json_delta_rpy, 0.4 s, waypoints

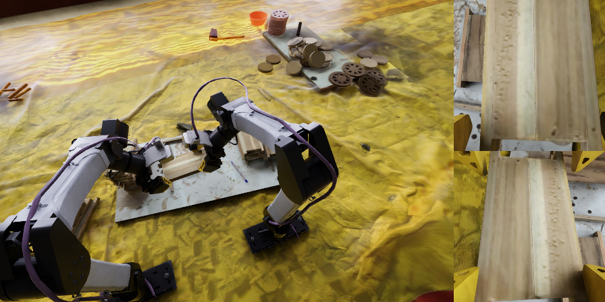R 270 -60 155, 2 72 -70, 100 -1 2, 74. L 271 56 148, 1 -59 -81, -100 -1 -1, 94. Camera -114 -28 740, 53 -18 -83, -36 -93 -3

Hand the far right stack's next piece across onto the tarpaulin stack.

{"right": {"position": {"x": -2.1, "y": -0.1, "z": -0.1}, "rotation": {"roll": 0.3, "pitch": 0.4, "yaw": 0.1}, "grip": 0.34}, "left": {"position": {"x": -1.4, "y": -3.1, "z": 3.0}, "rotation": {"roll": -0.6, "pitch": -0.3, "yaw": -0.5}, "grip": 1.00}}
